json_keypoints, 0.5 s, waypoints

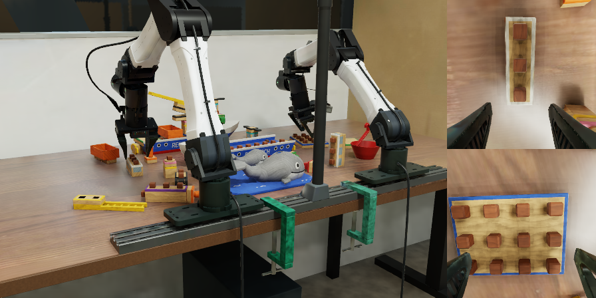R 464 -346 49, -6 -25 -97, -96 29 -1, 96. L 397 284 65, 26 -4 -97, -14 -99 0, 55. Camera -784 651 379, 86 -46 -24, -47 -88 0
{"right": {"points": [471.2, -316.9, 165.5, 519.1, -363.1, 50.1, 408.3, -329.7, 48.7]}, "left": {"points": [366.1, 288.8, 181.3, 391.7, 246.9, 65.6, 402.0, 321.3, 65.3]}}

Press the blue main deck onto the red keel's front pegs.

{"right": {"points": [470.7, -324.7, 148.3, 516.8, -370.3, 31.8, 405.6, -337.0, 32.6]}, "left": {"points": [366.3, 288.6, 181.1, 391.8, 246.7, 65.2, 402.3, 321.4, 65.1]}}
